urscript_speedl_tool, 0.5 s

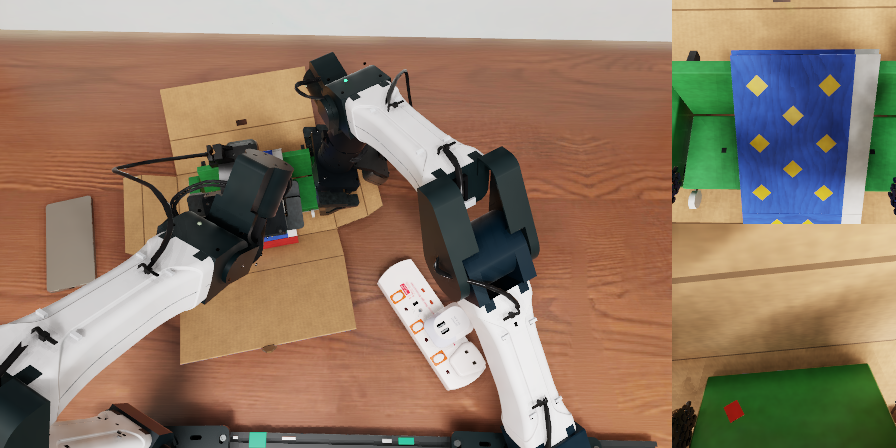R -31 714 376, -31 95 -6, 19 0 -98, 102. L -133 633 310, -10 73 67, 99 0 15, 103. Camera 750, -1 92 39, 100 1 0

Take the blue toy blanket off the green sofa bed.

speedl(in_tool([-0.005, 0.000, 0.004, -0.01, -0.05, 0.01]), a=5) # right
rq_move(1) # right
speedl(in_tool([0.001, 0.014, 0.029, 0.04, -0.09, -0.02]), a=5) # left
rq_move(0) # left
